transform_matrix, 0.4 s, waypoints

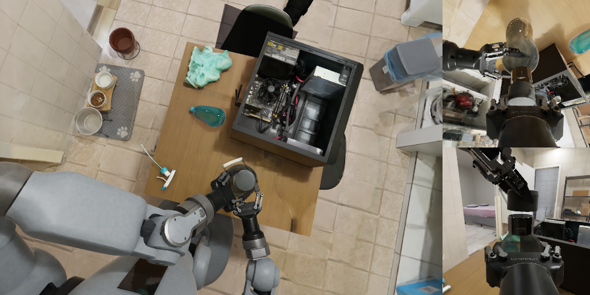R 339 -169 237, 90 42 -13, 43 -90 1, 77. L 335 -172 333, 49 -50 -71, 72 70 1, 60. Camera 325 -105 1015, 13 3 -99, 25 -97 0
right matrix: 0.114 0.426 0.898 0.339 0.061 -0.905 0.422 -0.169 0.992 0.006 -0.129 0.237; gripper: 0.077
left matrix: -0.492 0.719 0.491 0.335 0.518 0.695 -0.498 -0.172 -0.699 0.009 -0.715 0.333; gripper: 0.060

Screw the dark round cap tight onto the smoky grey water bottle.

right matrix: 0.121 0.427 0.896 0.339 0.063 -0.904 0.422 -0.171 0.991 0.006 -0.136 0.234; gripper: 0.053
left matrix: -0.478 0.716 0.508 0.333 0.503 0.698 -0.510 -0.171 -0.720 0.012 -0.694 0.326; gripper: 0.040
